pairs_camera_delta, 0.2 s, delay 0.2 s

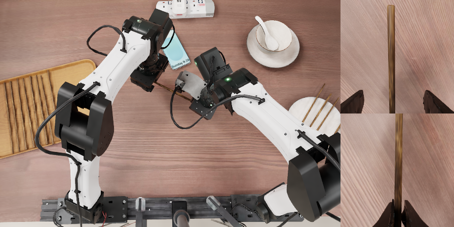R 77 -29 839, -28 13 95, 49 -83 26, 6. L -58 -99 869, 0 33 94, 49 -82 29, 59. Camera 889, -1 -30 -95

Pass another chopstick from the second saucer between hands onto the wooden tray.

R: position x=+0 y=+1 z=+0 rotation rx=-0.2 ry=+0.1 rz=-0.1 grip=-6 | L: position x=+0 y=+0 z=-2 rotation rx=+0.0 ry=+0.3 rz=-0.1 grip=-59
